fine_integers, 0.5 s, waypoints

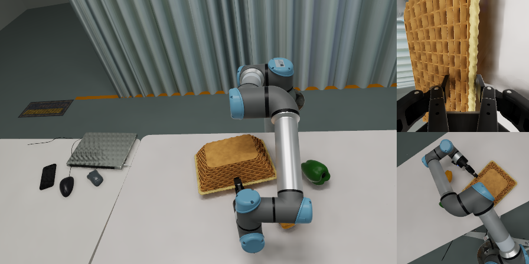R 581 133 50, -66 -68 -31, 22 23 -95, 42. Camera 1063 597 1039, -44 -56 -70, -63 75 -20
58140,13297,5022,-8411,-20767,15017,4239

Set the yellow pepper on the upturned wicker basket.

59034,14443,4576,-9072,-22410,13246,4233
